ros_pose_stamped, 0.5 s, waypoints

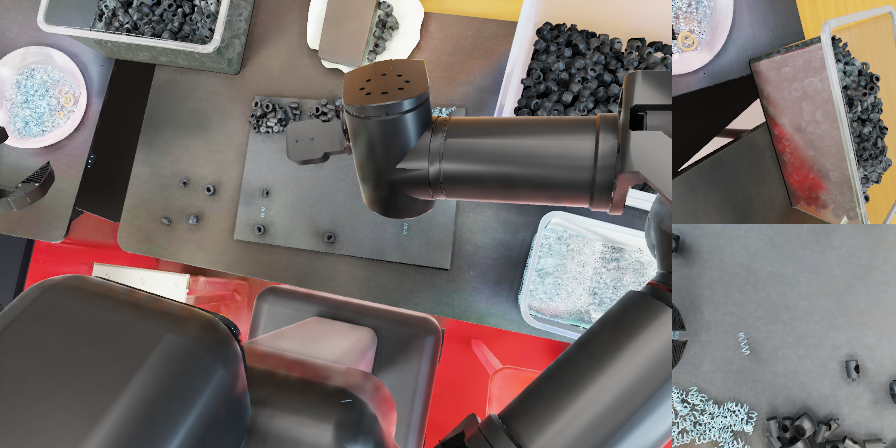R 346 -96 49, 0 1 -100, 96 29 0, 5. L 267 438 127, 76 -32 -57, -39 -92 -1, 94. Camera 181 -170 850, 7 18 -98, 19 -97 -16
right_pose: {position: {x: 0.3464, y: -0.0965, z: 0.0491}, orientation: {x: -0.598, y: -0.802, z: -0.001, w: 0.002}}
right_gripper: {position: 0.0052}
left_pose: {position: {x: 0.2671, y: 0.4384, z: 0.1266}, orientation: {x: 0.868, y: -0.179, z: 0.455, w: 0.090}}
left_gripper: {position: 0.0944}

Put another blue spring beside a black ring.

right_pose: {position: {x: 0.2980, y: -0.0321, z: 0.0497}, orientation: {x: -0.342, y: -0.940, z: -0.001, w: 0.001}}
right_gripper: {position: 0.0000}
